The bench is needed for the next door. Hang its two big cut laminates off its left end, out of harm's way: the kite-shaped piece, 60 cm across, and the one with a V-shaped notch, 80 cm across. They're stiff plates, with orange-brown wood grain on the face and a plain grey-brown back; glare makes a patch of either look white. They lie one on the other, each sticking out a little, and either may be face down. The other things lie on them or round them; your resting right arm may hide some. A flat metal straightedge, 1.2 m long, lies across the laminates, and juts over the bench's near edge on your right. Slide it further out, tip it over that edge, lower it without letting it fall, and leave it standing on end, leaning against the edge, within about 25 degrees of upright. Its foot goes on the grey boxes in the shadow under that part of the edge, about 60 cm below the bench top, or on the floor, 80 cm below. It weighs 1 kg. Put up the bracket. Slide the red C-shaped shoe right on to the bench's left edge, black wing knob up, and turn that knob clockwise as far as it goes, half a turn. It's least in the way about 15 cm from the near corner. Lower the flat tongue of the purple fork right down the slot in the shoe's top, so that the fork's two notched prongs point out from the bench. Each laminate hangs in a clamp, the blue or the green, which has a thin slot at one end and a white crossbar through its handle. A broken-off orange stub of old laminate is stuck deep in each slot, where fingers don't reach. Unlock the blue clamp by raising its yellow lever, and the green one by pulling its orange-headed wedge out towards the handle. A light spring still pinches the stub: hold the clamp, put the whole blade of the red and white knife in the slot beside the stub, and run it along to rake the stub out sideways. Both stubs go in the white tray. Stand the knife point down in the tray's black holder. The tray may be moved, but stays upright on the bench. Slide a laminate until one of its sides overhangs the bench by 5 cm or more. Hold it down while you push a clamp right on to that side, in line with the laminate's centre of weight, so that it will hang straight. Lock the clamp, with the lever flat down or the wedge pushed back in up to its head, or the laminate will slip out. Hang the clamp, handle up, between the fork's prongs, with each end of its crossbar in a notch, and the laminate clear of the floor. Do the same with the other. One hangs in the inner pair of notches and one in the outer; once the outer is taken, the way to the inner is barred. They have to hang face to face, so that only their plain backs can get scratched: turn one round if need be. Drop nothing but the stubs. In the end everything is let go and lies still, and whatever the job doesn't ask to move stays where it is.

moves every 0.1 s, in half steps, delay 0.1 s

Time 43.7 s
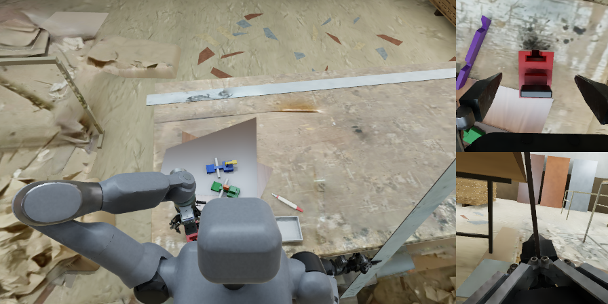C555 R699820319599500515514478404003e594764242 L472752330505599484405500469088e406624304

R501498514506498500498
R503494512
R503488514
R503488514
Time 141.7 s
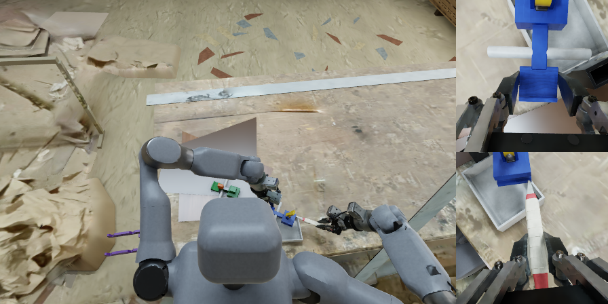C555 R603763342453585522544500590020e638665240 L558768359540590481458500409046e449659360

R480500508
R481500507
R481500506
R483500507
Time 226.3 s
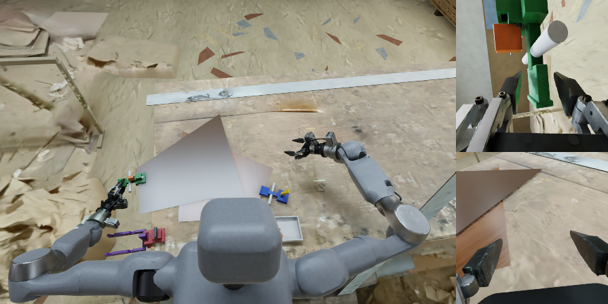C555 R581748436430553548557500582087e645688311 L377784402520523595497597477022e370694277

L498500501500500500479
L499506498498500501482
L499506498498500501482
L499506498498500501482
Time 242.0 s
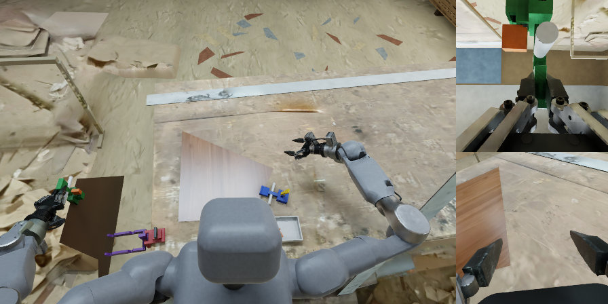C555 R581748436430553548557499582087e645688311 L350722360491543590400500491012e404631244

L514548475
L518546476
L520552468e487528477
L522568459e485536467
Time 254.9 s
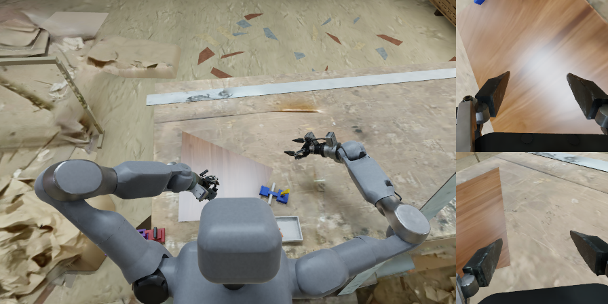C555 R581748436430553548557499582087e645688311 L495757378539588525443545432072e412629321

L574514518484490498500
L547508516490494497500
L547506516488492498500e525518542
L561510517482488498500
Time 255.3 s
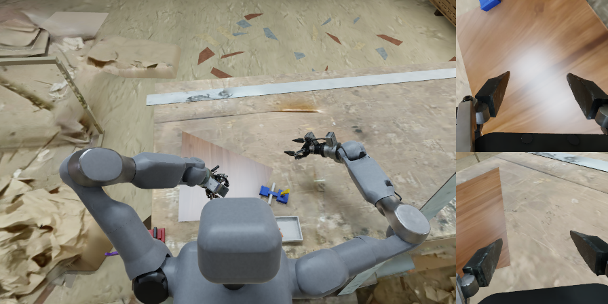C555 R581748436430553548557499582087e645688311 L506760380538590518448538423072e421631331

L577510521481490497500
L548504518490494496500
L546504518488494496500
L561508517480490497500
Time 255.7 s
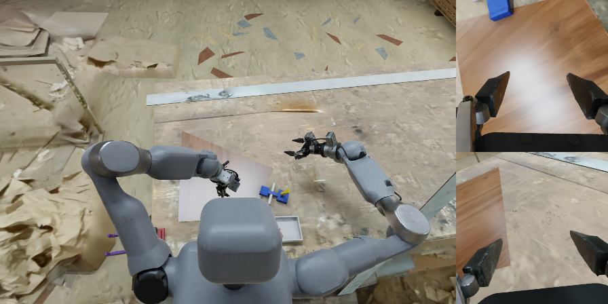C555 R581748436430553548557499582087e645688311 L517762383539591510453529416072e428635340

L575508526480488497500
L547504522490492497500e512540536
L547504522488494496500e507548538
L563506518479490496500
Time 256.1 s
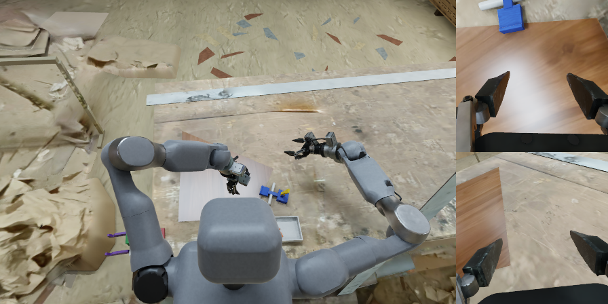C555 R581748436430553548557499582087e645688311 L527763386540592501459519411072e435642348

L571504528481488495500
L547502522490492496500e516546530
L537504518490494497500e507548527
L540502510488494496500
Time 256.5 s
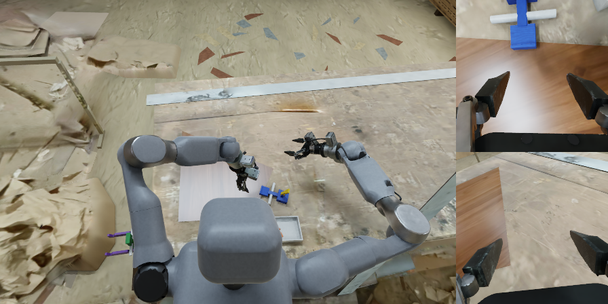C555 R581748436430553548557499582087e645688311 L538765389541591493464510407072e440650354

L539502512490494496500
L530502512492496497500
L523502510493496499500e503540518
L520500507494496500500e496542517
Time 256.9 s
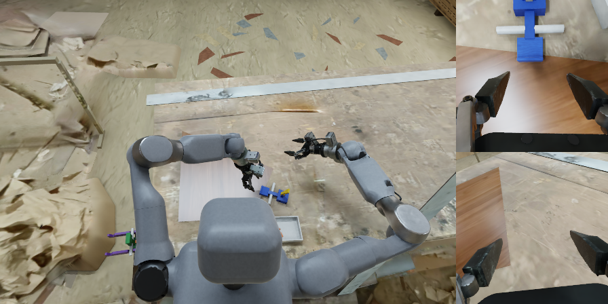C555 R581748436430553548557499582087e645688311 L544765391542590489467504406072e443656358

L521498504495496498500
L519498505497498497500
L517500504495498498500
L517502504495496498500e503532512
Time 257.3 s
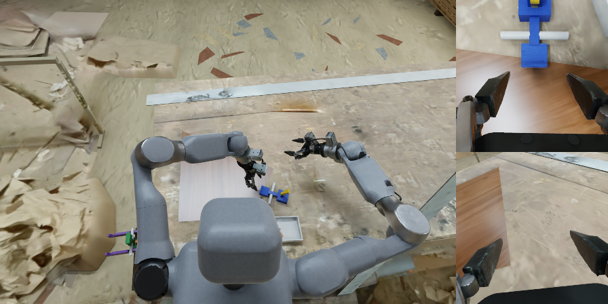C555 R581748436430553548557499582087e645688311 L547766392543589487469501405072e443661360

L512500504e496532510
L508498499
L504498500
hold
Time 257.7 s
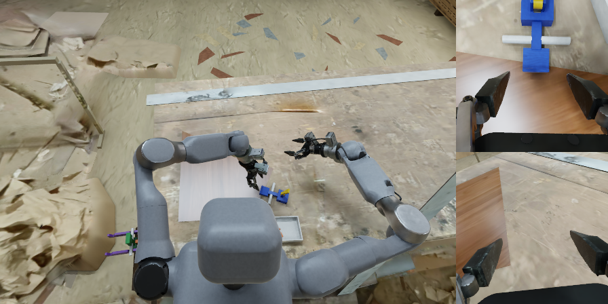C555 R581748436430553548557499582087e645688311 L548766392544589486470500405072e444665361

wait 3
L516522498
L527542493
L526542490
L519536493
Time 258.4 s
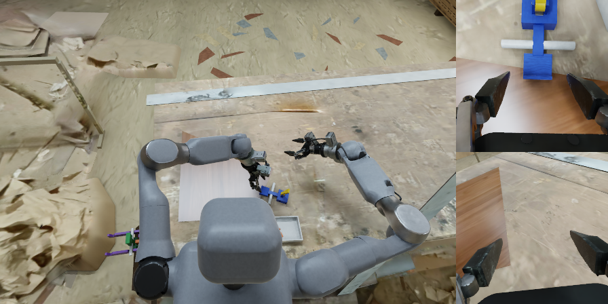C555 R581748436430553548557499582087e645688311 L552771391544589486470500405072e446669363

L516530498e508538510
L513530495e504540509
L515518494
L510514498
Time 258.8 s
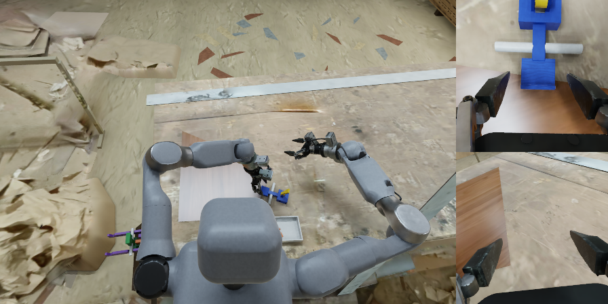C555 R581748436430553548557499582087e645688311 L555777391544589486470500405072e448674364

L510514498
L507514497
L507514497e501526504
L506514498e500528504
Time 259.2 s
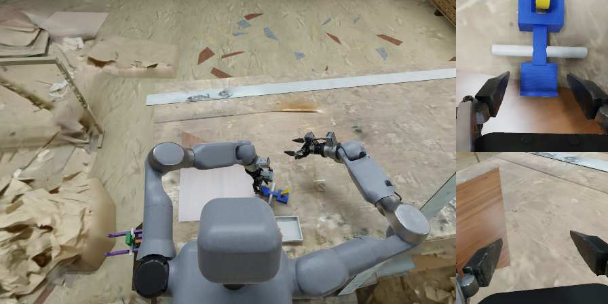C555 R581748436430553548557499582087e645688311 L556780390544589487470501405072e449677365

L509512494
L504506499
hold
hold
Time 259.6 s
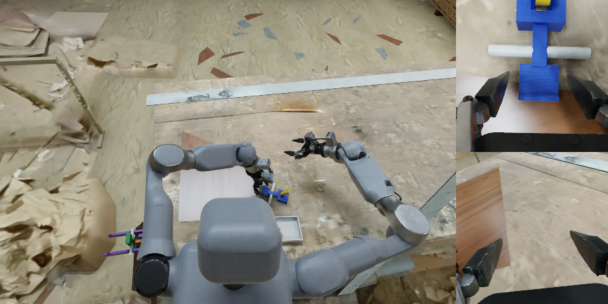C555 R581748436430553548557499582087e645688311 L557781390544589486470500405072e449679365

hold
L502500499500502500460
L502500499500502500460
L500500500498500501460
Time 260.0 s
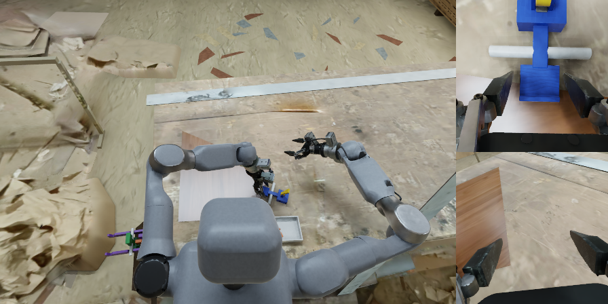C555 R581748436430553548557499582087e645688311 L557781390544589486469500405046e449679365

L500500500498500501460
L500500500500500500460
L499500498500500500460
hold
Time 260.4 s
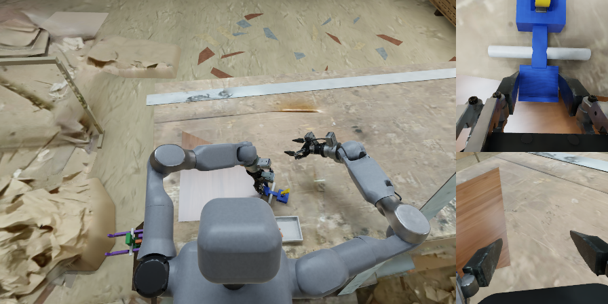C555 R581748436430553548557499582087e645688311 L557781390544589486469500405046e449678365

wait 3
L499470498
L499440498
L503420503
L503448501
L494452502
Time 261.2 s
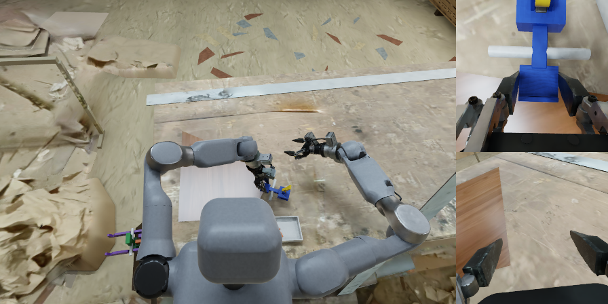C555 R581748436430553548557499582087e645688311 L557770390544589486469500405046e448673364

L485440500500498500490
L487436505
R487516477 L473456502501496497490
R474530457501496502500 L453472501499494498490
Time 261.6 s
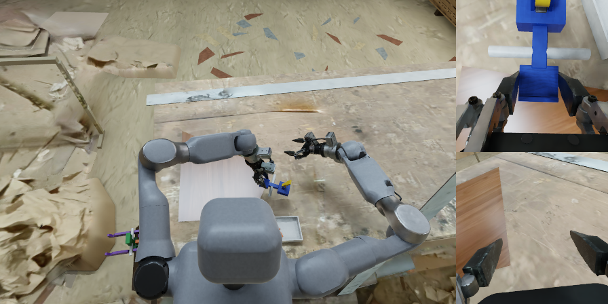C555 R580749435431553549557499582087e645689310 L553760390544589487471500404046e443667362

R469538443499492503500 L450476505500494500490
R472540446500494500500 L444484505500494500490e458468480
R472538446500494500500 L434494502498492501490e452468476
R469538443499494503500 L424498509501490502490
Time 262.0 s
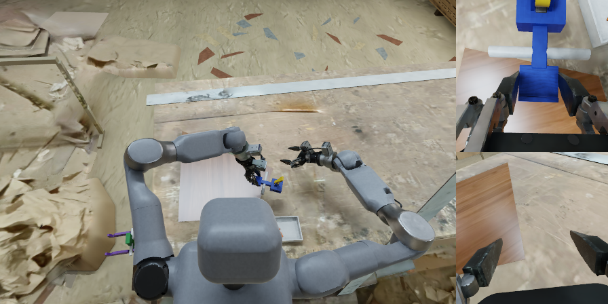C555 R574756425428552546553499585087e647690305 L541757392545589489477500403046e433663358

R482524466 L456498503
R481524462500496500500 L456498503500496500490
R476524456503496501500 L441498504500494500490e462476474
R468532442501494502500 L425498511500490500490e454470466
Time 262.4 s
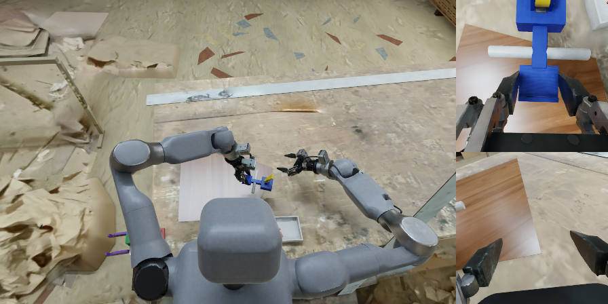C555 R570760417426551545551499586087e648691301 L529757393546589491482500402046e425660354

R481522462 L455498505
R479516463499496503500 L455498505500496500490
R473516455501496504500 L441496504500494500490
R467524440 L425498511500490500490
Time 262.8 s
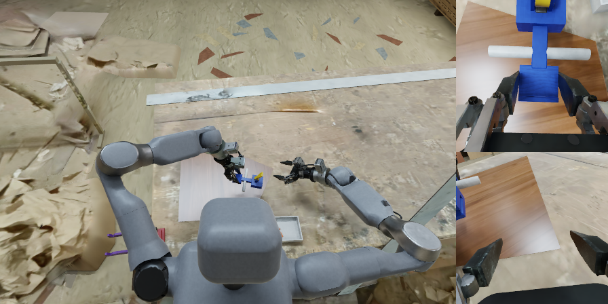C555 R565764408424549543548499587087e649691297 L518756395546589494486500401046e418657349

R479518459 L456498503e478482478
R477510459501496504500 L456498503500496500490e482480477
R472510451501496504500 L440498507501494502490
R467516438500494504500 L425498511500490500490
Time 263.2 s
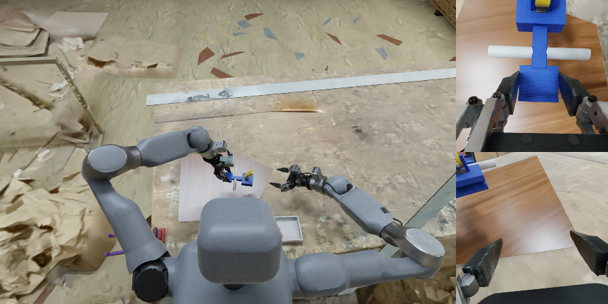C555 R560767399423548542547499588087e650691292 L506756396546589496491500400046e411655344

R477510459 L457498504
R480510461 L456498503500496500490
R472510451501498504500 L441498504500494500490
R461512436502494506500 L425498511500490500490
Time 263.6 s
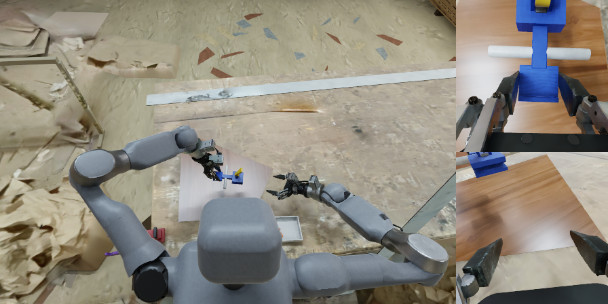C555 R555768391420545540545499589087e651691288 L495756397546589498496500400046e404655338

R479510457 L457498504
R491504484 L457496504500494500490e482492477
L442496506500494500490
L425496511500490500490
